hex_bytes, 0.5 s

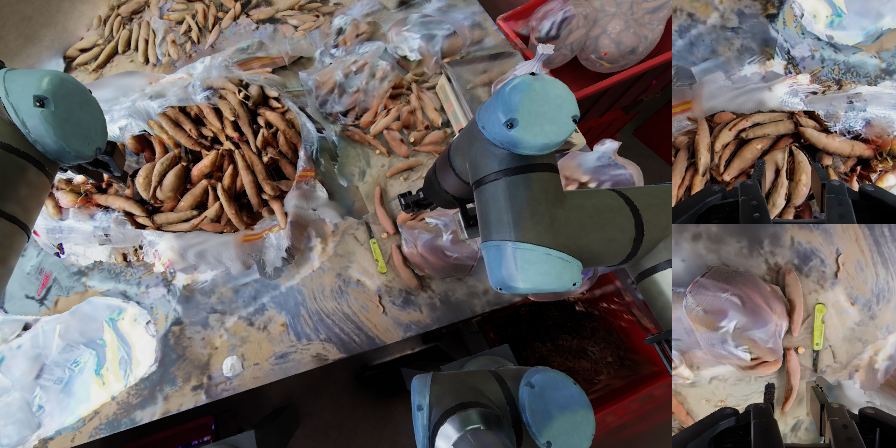R 155 523 260, -6 98 19, -96 0 -27, 31. L -404 462 291, -1 100 7, -100 -1 2, 40. Camera 1536, -1 92 39, 100 1 0

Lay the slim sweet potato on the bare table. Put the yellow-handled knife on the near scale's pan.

924A8BD80806A07803A4570B81399781889385B8BF
